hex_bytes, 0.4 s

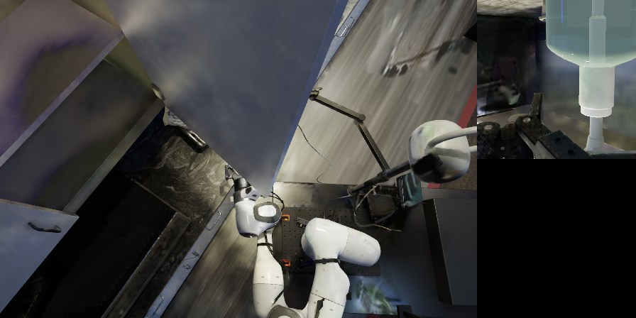R 1 1182 376, -11 18 98, -99 0 -11, 74. Camera 1350, 0 96 30, 100 0 0

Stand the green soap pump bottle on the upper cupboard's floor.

8028068697F27FC7FF9F3
